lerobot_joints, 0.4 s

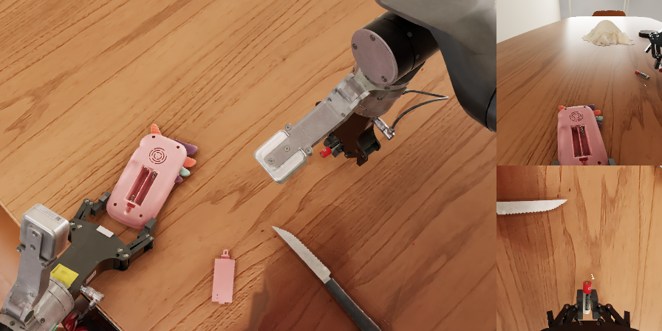R joints 88 8 -115 -58 16 -4 60, 492 -6 68, 1 14 -99, 64 76 11, 10. L joints 36 11 -10 -107 -7 3 -24, 362 243 19, 88 -30 -38, -33 -95 0, 63. Camera 109 32 844, 39 8 -92, 19 -98 0
{"right_j1.pos": 87.8, "right_j2.pos": 7.8, "right_j3.pos": -115.5, "right_j4.pos": -58.0, "right_j5.pos": 16.2, "right_j6.pos": -3.5, "right_j7.pos": 60.1, "right_grip.pos": 13, "left_j1.pos": 35.8, "left_j2.pos": 11.2, "left_j3.pos": -10.1, "left_j4.pos": -106.6, "left_j5.pos": -6.7, "left_j6.pos": 3.0, "left_j7.pos": -23.9, "left_grip.pos": 90}

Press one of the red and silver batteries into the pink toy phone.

{"right_j1.pos": 82.1, "right_j2.pos": 9.1, "right_j3.pos": -104.5, "right_j4.pos": -64.5, "right_j5.pos": 28.6, "right_j6.pos": 32.8, "right_j7.pos": 52.0, "right_grip.pos": 0, "left_j1.pos": 35.8, "left_j2.pos": 11.2, "left_j3.pos": -10.1, "left_j4.pos": -106.6, "left_j5.pos": -6.7, "left_j6.pos": 3.0, "left_j7.pos": -23.9, "left_grip.pos": 75}
